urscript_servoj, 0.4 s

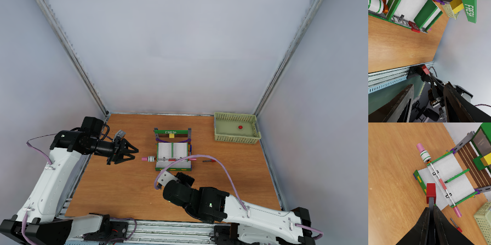R joints 76 70 67 -44 32 -7, 169 -13 261, 65 43 -62, 75 -47 46, 6. L joints -4 78 89 -84 54 -35, 237 150 327, 12 -82 -56, 32 -51 80, 38. Camera -51 -64 895, 63 2 -77, 3 -100 0
servoj([1.3248, 1.2174, 1.1624, -0.7671, 0.5586, -0.1213]) # right
rq_move(239) # right
servoj([-0.0713, 1.3627, 1.5598, -1.4594, 0.9425, -0.6185]) # left
rq_move(150) # left

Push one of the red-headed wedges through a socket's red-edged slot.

rq_move(255) # right
servoj([-0.4450, 1.4000, 1.4566, -1.2288, 0.8312, -1.3912]) # left
rq_move(149) # left
